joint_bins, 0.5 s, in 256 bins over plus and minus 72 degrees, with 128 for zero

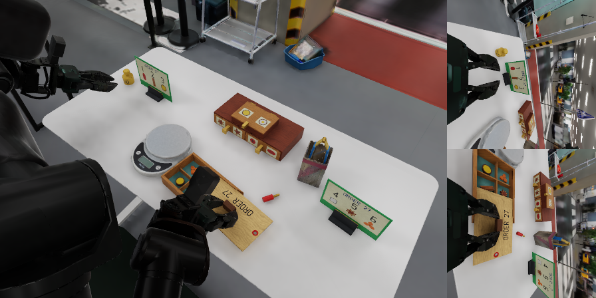R joints 27 -35 18 -135 -49 31 -51, 347 -204 42, 74 -7 -67, -9 -100 1, 38. L joints 34 49 17 -114 44 17 -11, 445 383 106, 84 -27 -47, -31 -95 0, 29. Camera 5 -475 805, 50 41 -76, 64 -77 0

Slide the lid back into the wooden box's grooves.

113 146 147 134 137 136 115 124 128 128 128 128 128 128 128 81
